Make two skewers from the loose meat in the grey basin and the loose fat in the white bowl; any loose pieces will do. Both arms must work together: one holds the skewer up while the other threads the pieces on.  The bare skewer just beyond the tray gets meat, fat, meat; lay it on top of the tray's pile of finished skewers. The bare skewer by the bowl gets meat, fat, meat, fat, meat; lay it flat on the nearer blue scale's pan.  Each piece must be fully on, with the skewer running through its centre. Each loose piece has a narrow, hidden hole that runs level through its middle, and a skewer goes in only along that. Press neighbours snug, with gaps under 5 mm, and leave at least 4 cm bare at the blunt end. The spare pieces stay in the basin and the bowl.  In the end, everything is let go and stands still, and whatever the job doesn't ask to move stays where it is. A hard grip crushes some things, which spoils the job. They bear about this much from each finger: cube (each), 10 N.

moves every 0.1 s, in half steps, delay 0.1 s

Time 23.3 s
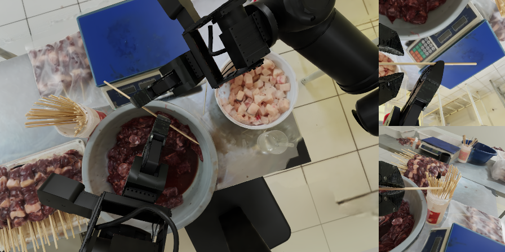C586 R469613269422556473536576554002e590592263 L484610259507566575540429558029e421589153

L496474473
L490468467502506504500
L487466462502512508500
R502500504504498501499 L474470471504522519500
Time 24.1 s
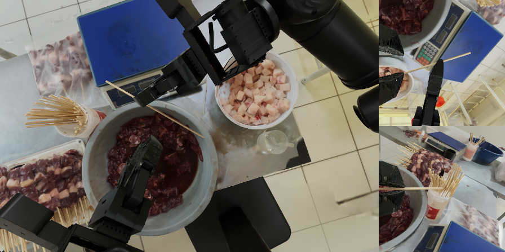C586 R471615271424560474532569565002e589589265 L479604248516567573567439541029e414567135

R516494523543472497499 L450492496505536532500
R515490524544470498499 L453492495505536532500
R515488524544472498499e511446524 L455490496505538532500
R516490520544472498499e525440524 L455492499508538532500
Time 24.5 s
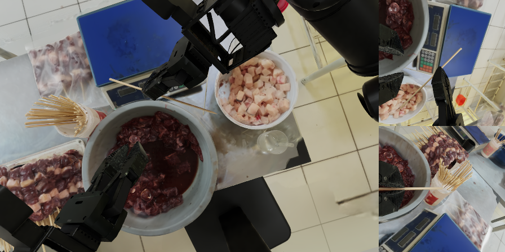C586 R474615275430569479518545588002e587582269 L471604246522569569589457516029e414558129

R526500527549472494499 L460490507512538529500
R525500524547470495499 L468494512515538524488
R522500522544470495499 L475492524520538520488
R525502524547472495499 L482498531525538517491
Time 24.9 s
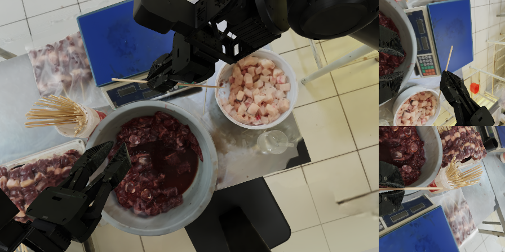C586 R478614281435575489498513599002e592572272 L464604247528567568596476484024e414557129

R526502522547470495499e538450508 L488498536530538513500
R526504522545470494499e538454504 L491506532528536512500
R528504526545472494499 L491512532526536512500
R524504521539474495499 L491512532527538510500
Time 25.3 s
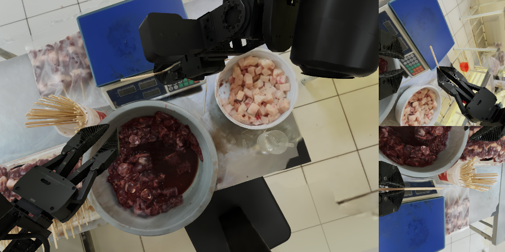C586 R482614286438579502477480595002e599564273 L462603255542555572588494453018e414558129

R524506518537478495499 L491510535528538512500
R517504514527484496499 L490514534527538510500e501556527
R513504506517488497499 L491512535528538509500e503568538
R508502506508496498499 L491510539528536509500
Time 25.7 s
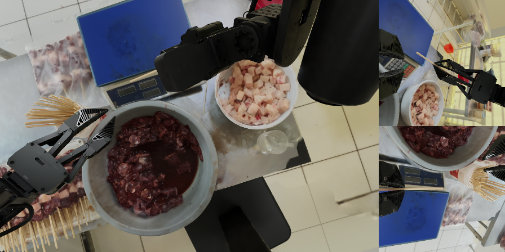C586 R485614289439578511463460584002e604560273 L460604262559545567569515429018e414566134

R507504500 L494510542528538512500
L505510547528534509500
L513512549524530507500
L518510538517522507500
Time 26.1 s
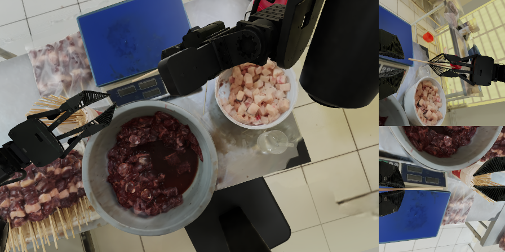C586 R486614289439578512462458582002e605559273 L461606270573537557546535419018e416580146

L515508532512512503500
L509502516506506502500
L502502504
hold
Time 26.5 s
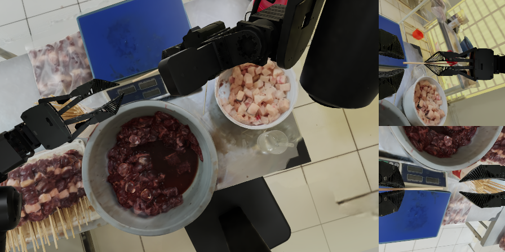C586 R486614289439578512462458582002e605559273 L464608275577535554538542418018e419585155

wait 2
L504500505
L511504509
L522510517
L528512523
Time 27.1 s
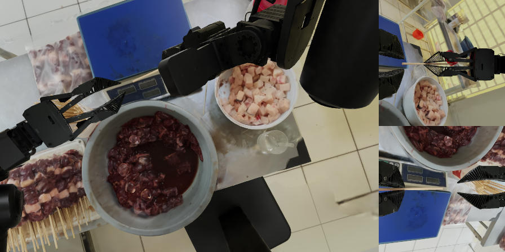C586 R486614289439578512462458582002e605559273 L465609277577535554538542418018e419586156

L532512524
L531512523
L527512520
L526510519
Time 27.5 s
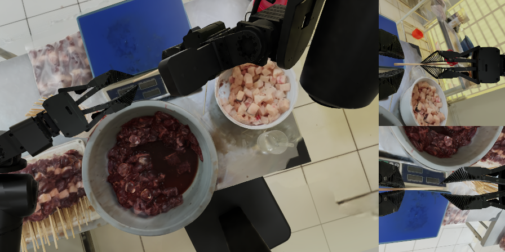C586 R486614289439578512462458582002e605559273 L471611281577535553538542418018e421588160

L519508515
L513506509
L506502506
L503500502
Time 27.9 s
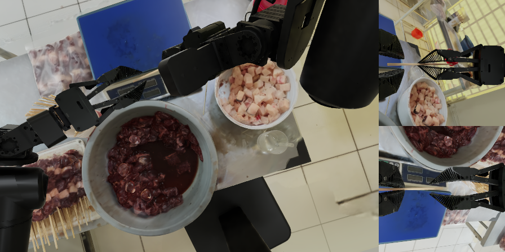C586 R486614289439578512462458582002e605559273 L474613283577535553538542418018e422590163

L501500503500500500482
L502500501500500500482
L500500500500500500489
hold
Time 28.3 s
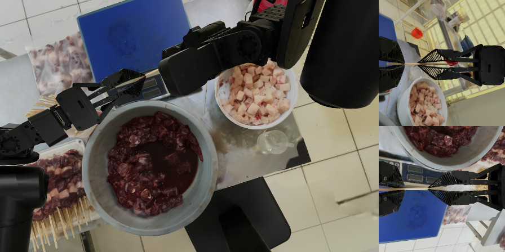C586 R486614290439578512462458582002e605559273 L475613284577535553538542418002e422590163

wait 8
R498500499500498500529
R498500499500498500529
R499500502500500500522
R499498504500502500509
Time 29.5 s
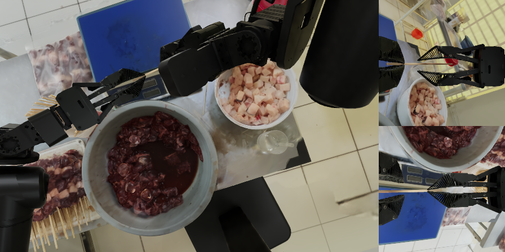C586 R486615289439579511461458582025e605559273 L475613284577535554538542418002e422590163

hold
R497496501
hold
hold
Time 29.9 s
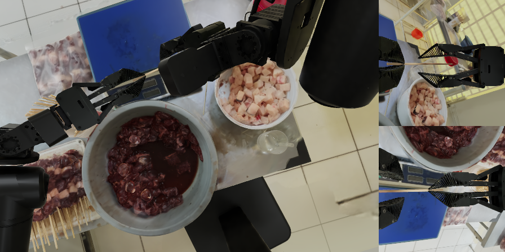C586 R486615289440579512462459583030e605559273 L475613284577535554538542418002e422590163

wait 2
R503496499
R507492500
R519478496
R532470492
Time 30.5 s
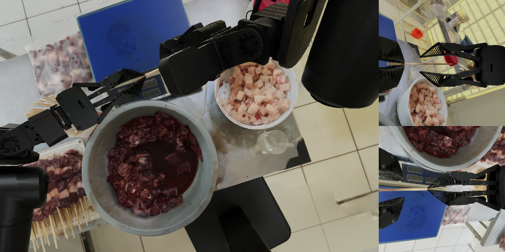C586 R487613289439579511462458583030e606558272 L475613284577535553538542418002e422590163

R542480477498502506518
R550498464496504509518
R547538447489508512514
R535562437485512516506
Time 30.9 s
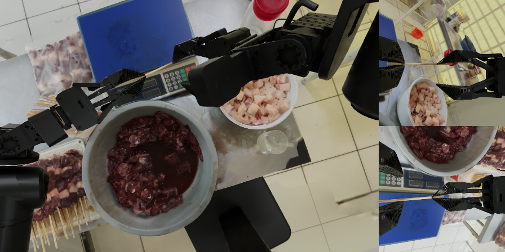C586 R494610283435575512466458584045e615559269 L475613284577535553538542418002e422590163

R502584432480514516500
R470588440480516516500e495586482
R438586437477520516500e454604489
R421584435476524515500
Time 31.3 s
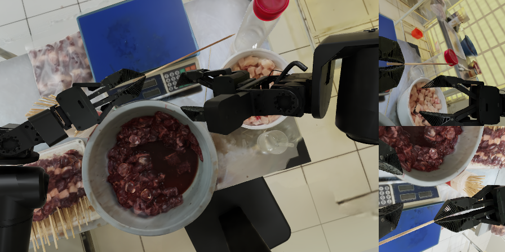C586 R491624273427567513483464591048e618572265 L475613284577535553538542418002e422590163

R418578429473528511500
R424570426471532507500
R428564424470534506500
R434562425471536505500e415618422
